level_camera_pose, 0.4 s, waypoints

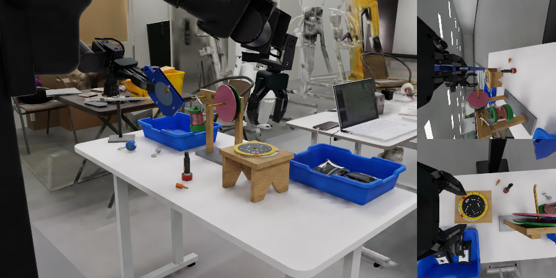R 165 331 1214, -12 99 3, 80 8 59, 88. L -182 238 1351, 76 35 -56, 60 -4 80, 12. Camera 540, 0 30 96, 100 1 0
R541583553488599503580508559088 L455559588576535444560496580012

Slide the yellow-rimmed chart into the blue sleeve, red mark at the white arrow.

R543585551491600497580509560088 L455559588576535444560496580000
